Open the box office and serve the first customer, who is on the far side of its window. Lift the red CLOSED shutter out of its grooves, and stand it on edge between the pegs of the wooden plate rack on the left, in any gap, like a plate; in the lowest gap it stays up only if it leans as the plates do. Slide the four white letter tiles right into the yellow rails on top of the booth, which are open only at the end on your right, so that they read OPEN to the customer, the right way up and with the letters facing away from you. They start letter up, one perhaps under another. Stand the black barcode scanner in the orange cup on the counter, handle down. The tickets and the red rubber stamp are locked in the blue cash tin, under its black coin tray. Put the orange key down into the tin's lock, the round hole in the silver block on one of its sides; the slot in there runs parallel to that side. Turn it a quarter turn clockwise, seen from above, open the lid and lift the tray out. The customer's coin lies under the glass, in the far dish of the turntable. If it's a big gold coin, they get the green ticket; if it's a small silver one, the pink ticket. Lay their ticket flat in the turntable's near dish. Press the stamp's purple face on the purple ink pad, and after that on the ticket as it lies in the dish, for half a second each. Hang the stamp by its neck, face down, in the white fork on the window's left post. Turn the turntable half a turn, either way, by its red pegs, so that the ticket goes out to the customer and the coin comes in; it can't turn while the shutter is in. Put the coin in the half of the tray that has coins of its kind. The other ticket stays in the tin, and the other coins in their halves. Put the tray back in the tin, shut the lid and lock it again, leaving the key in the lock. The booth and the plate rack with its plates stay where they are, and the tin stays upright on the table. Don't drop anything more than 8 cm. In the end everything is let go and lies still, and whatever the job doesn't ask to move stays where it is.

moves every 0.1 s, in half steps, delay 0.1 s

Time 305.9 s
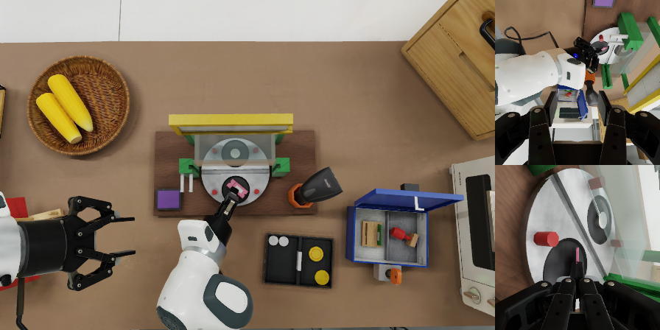C582 R492709263529563572542424549002e530635119 L451642239560580504493500600053e424583117

hold
hold
hold
hold
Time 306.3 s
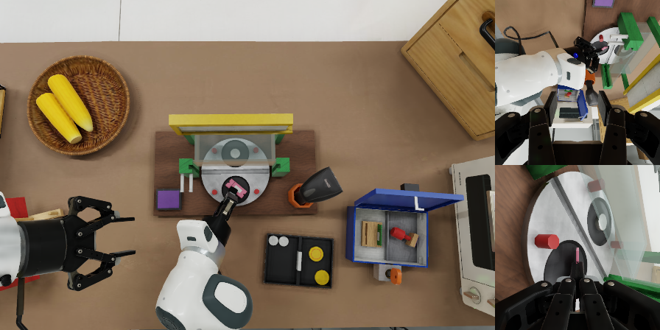C582 R491709263529563572543424549002e530635119 L451642239560580504493500600053e424583117

hold
R501502498498500499514
R501502498498500499511
R501502498498500499511
hold
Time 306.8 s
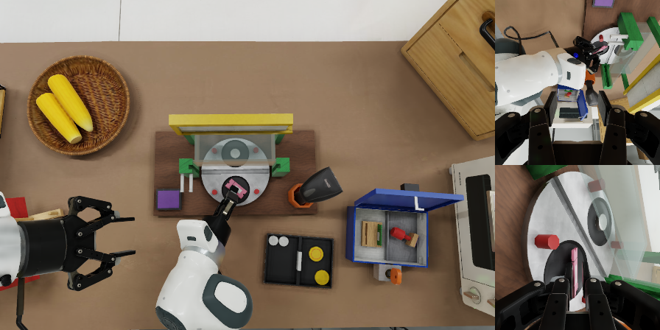C582 R491709263529563572543424549013e530635119 L451642239560580504493500600053e424583117

hold
hold
hold
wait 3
R494482483
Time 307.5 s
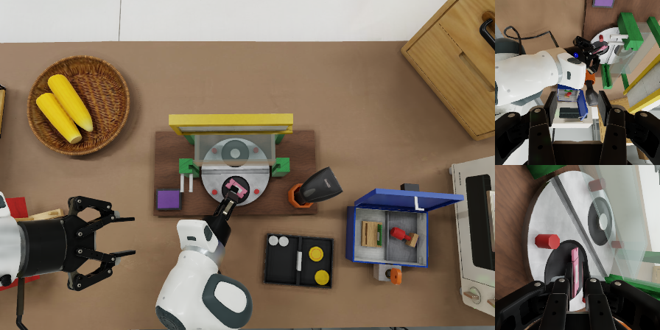C582 R491709263529563572543424550013e530635119 L451642239560580504493500600053e424583117

R485466464
R477440439
R472416418
R476390416
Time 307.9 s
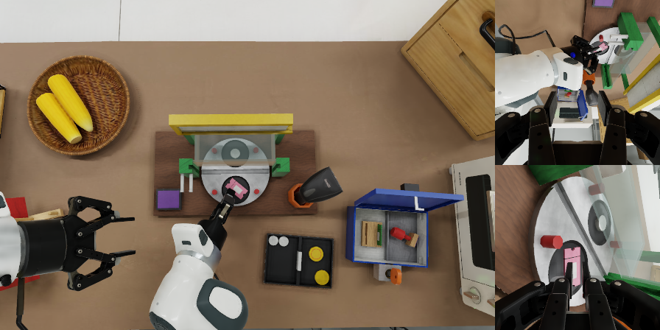C582 R488704259529563572542424550013e532634115 L451642239560580504493500600053e424583117

R483374424
R503358449500504500500
R521350470500508500500
R554372484502520505500
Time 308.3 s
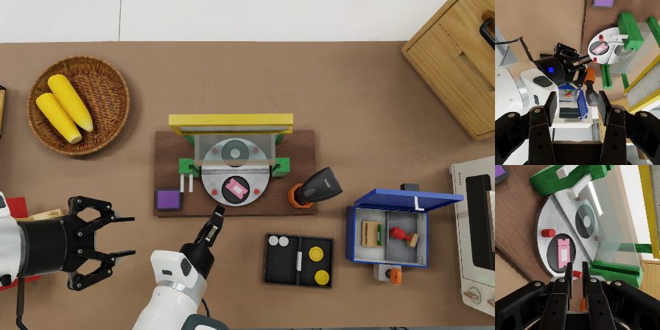C582 R484688250530563572544424548013e536629108 L451642239560580504493500600053e424583117

R578398486506530510500
R597436485508540514504
R605462480512546516500
R580484480511536513500
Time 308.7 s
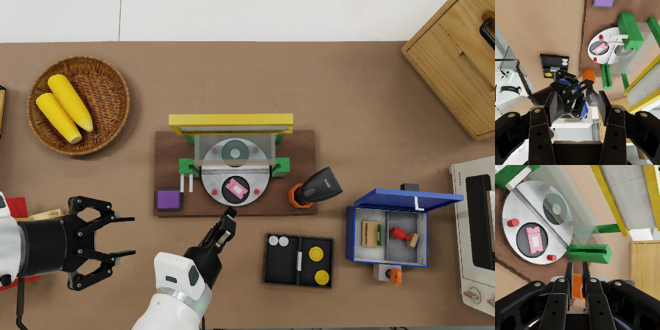C582 R495672249538564567556427538017e539624107 L451642239560580504493500600053e424583117

R584492480513538514500
R591494480515542515500
R606492479518548517505
R613492478520552518505
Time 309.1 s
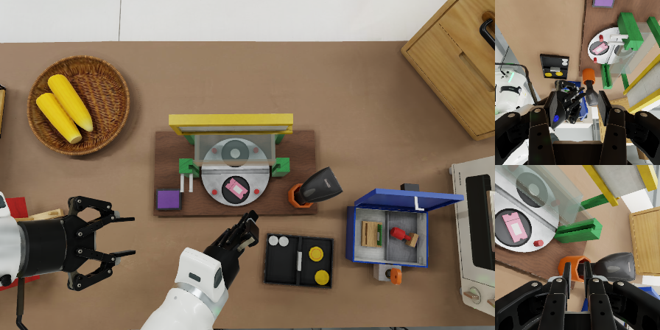C582 R506672247546565561568430524017e540624105 L451642239560580504493500600053e424583117

R614492476520552518507
R614492476520554518500
R614492476520554518505
R614492476522554519500
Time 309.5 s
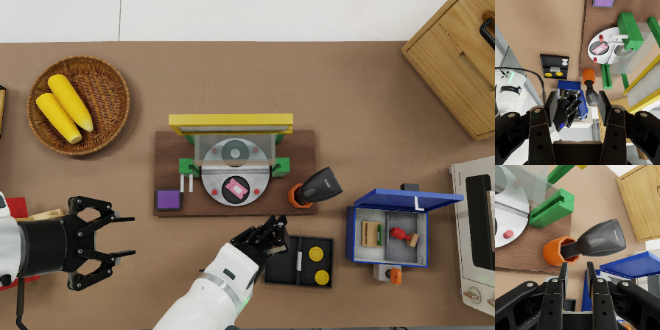C582 R521672245555566551577436501024e540626104 L451642239560580504493500600053e424583117

R614492476522554519505
R614492476520554518500e501514482
R614492476520554518500e501510487
R613494478520554518500
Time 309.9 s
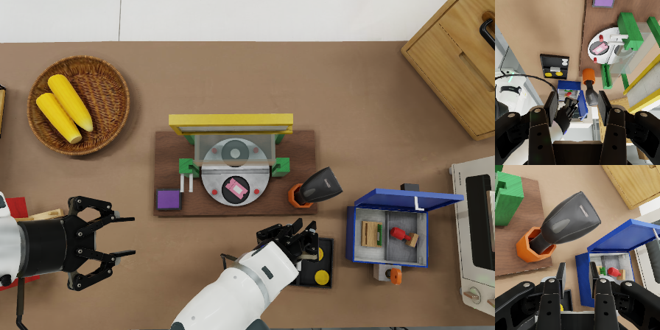C582 R534672243560568542579443479029e539627103 L451642239560580504493500600053e424583117

R613496478519554520500
R614496481519554520500
R615496482519554520507
R615496482518556517507
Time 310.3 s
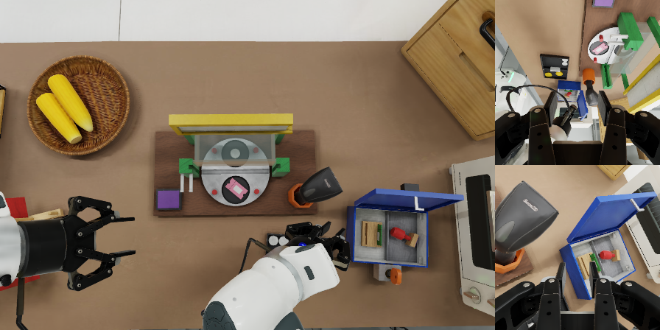C582 R551672240562573529575454452029e539627104 L451642239560580504493500600053e424583117

R614496481518556517509
R612496480518556517500
R612496480518556517500
R612498480518556517500
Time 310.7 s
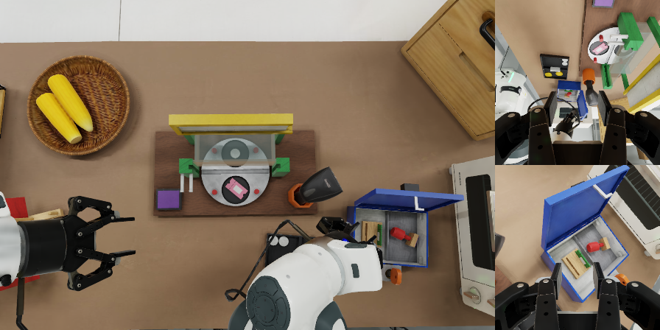C582 R564671239562576518565463434038e538626107 L451642239560580504493500600053e424583117

R611498477518554517505
R611500477517554519505e495496522
R609500476517554519507e495492525
R608502475517556519500
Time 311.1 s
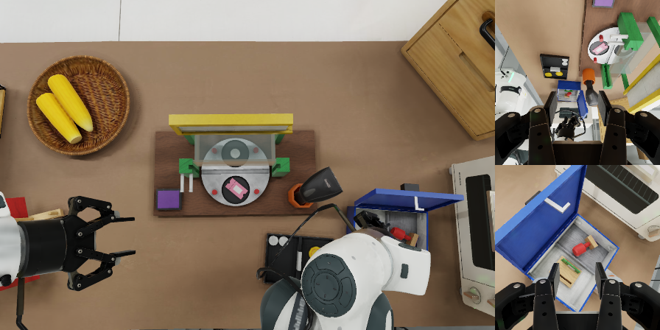C582 R581671237557582507546475415043e536625113 L451642239560580504493500600053e424583117

R598508476514554519500
R592514478514554519500
R582524479514554519500
R575532480513554521500
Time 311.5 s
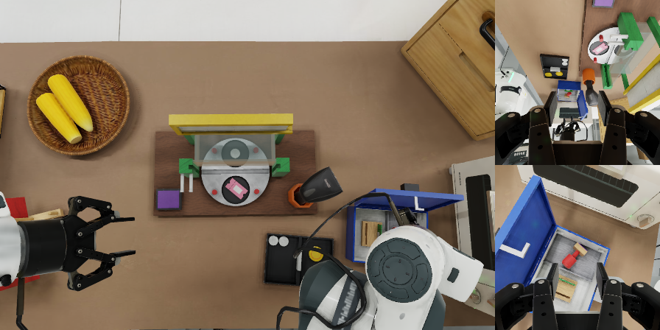C582 R593671236552586500528483405045e536624118 L451642239560580504493500600053e424583117

R562544479513556521500
R554554482513556521500
R539566483513556521500
R528578483513554521500
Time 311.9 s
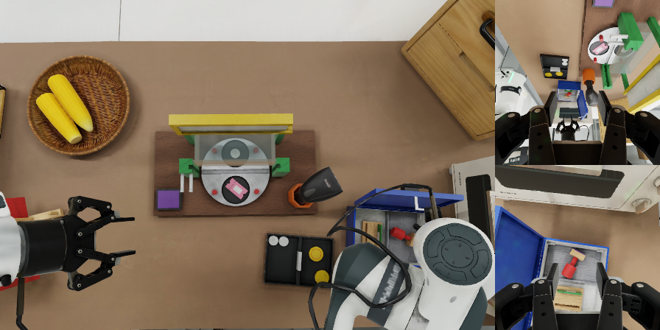C582 R603678234541591493501492400045e535623125 L451642239560580504493500600053e424583117

R517586486512552520500e508484527
R511584488509546517500e506486522
R508576490508540514500
R507554495509528509500
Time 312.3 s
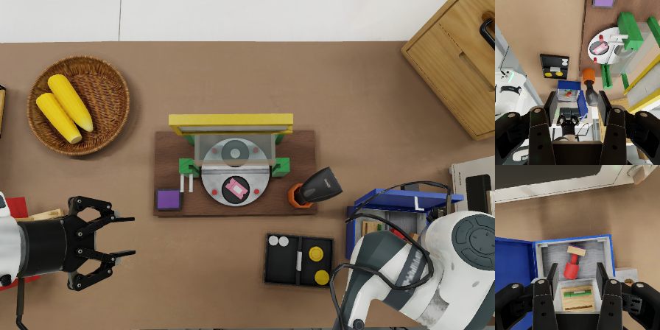C582 R603689233530595489479495402045e535623130 L451642239560580504493500600053e424583117

R509546496508524507500
R511540497509522505500
R511540497509520505500
R512536495507518504500
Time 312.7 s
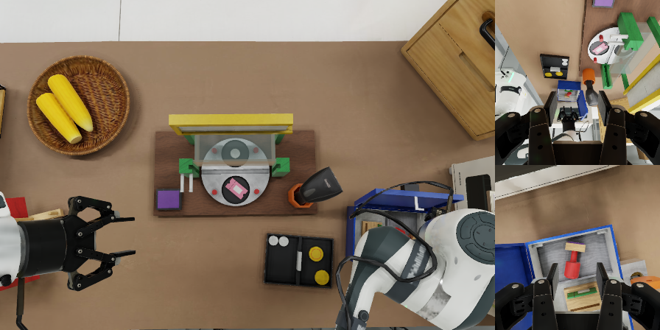C582 R603694233525596489470496405045e535623132 L451642239560580504493500600053e424583117

R514534496505518503500
R514532496505516503500
R513532498505516503500
R514532496507516504500
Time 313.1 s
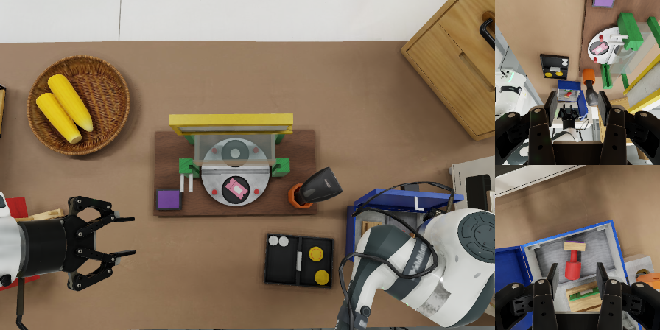C582 R603697233523597488465497406045e535623133 L451642239560580504493500600053e424583117

R512526495505514503500
R512520495503510502500
R512514495504508500500
R511512497504506500500
